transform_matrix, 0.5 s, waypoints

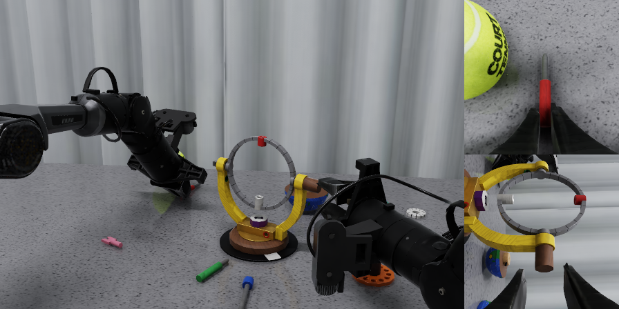R 364 -121 109, 86 51 1, -1 0 100, 27. L 595 125 14, 61 -21 -77, -34 -94 -1, 8. Camera -311 -83 391, 94 12 -32, 13 -99 0
right matrix: -0.511 -0.012 0.859 0.364 0.859 0.002 0.512 -0.121 -0.008 1.000 0.009 0.109; gripper: 0.027
left matrix: 0.719 -0.340 0.607 0.595 -0.264 -0.941 -0.213 0.125 0.643 -0.007 -0.766 0.014; gripper: 0.008

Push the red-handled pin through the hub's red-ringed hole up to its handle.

right matrix: -0.498 0.034 0.866 0.363 0.866 -0.036 0.499 -0.124 0.049 0.999 -0.012 0.108; gripper: 0.028
left matrix: 0.719 -0.339 0.607 0.595 -0.263 -0.941 -0.214 0.125 0.643 -0.006 -0.766 0.020; gripper: 0.000
